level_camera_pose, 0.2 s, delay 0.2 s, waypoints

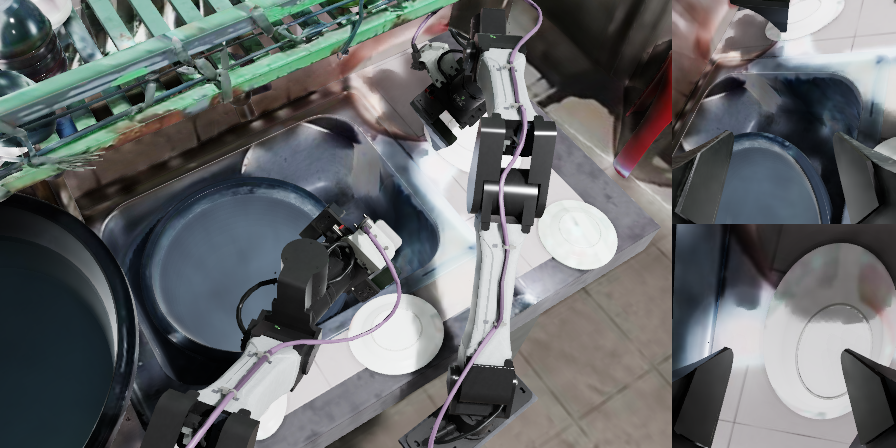R 210 954 810, -31 89 33, 68 -3 74, 87. L 37 858 522, 56 18 81, 71 41 -58, 83. Camera 1017, 0 85 53, 100 0 0
R553739453469589533568497574087 L509714380556518581571541442083

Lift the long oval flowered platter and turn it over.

R565742457470590530570499572087 L509714380556518581570541442082
